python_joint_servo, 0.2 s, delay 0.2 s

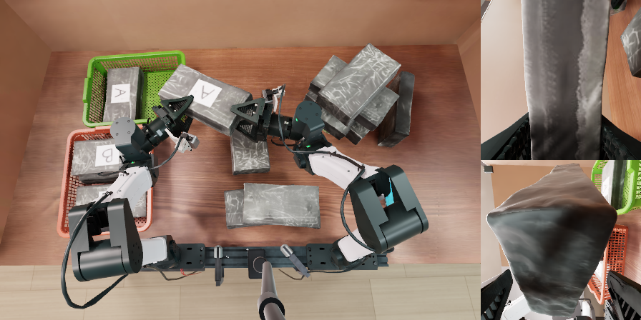R joints 25 98 47 52 -53 88, 344 50 253, 23 97 0, 3 -1 -100, 87. L joints 7 87 33 52 57 88, 382 168 250, 67 -74 0, -6 -5 -100, 47. Camera 15 26 913, 31 2 -95, 0 -100 -2
right.servo_j([0.430, 1.718, 0.822, 0.899, -0.920, 1.535])
right.gripper.move(0.087)
left.servo_j([0.131, 1.516, 0.583, 0.901, 0.991, 1.530])
left.gripper.move(0.047)

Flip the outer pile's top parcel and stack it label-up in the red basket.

right.servo_j([0.410, 1.698, 0.802, 0.904, -0.931, 1.575])
left.servo_j([0.147, 1.531, 0.602, 0.894, 1.064, 1.562])
left.gripper.move(0.003)
